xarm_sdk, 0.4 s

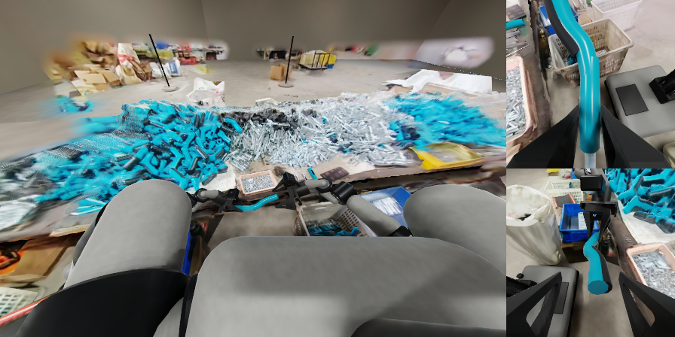R 390 -35 765, -8 87 -49, 100 8 -3, 77. L 390 119 681, -11 -81 -58, -98 20 -8, 27. Base. Camera 64 61 1282, 70 0 -72, 0 -100 0
right.set_servo_cartesian([390.5, -34.9, 764.7, -176.8, -60.5, 91.5])
right.set_gripper_position(727)
left.set_servo_cartesian([390.1, 118.8, 681.1, -171.7, -54.2, -108.1])
left.set_gripper_position(258)
base.move(0.0, 0.0, 0.0)

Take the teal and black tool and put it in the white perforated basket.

right.set_servo_cartesian([389.6, -24.2, 759.0, -176.8, -60.6, 91.6])
right.set_gripper_position(722)
left.set_servo_cartesian([390.0, 118.5, 681.2, -171.9, -54.2, -108.0])
left.set_gripper_position(0)
base.move(-0.1, 0.0, 0.0)
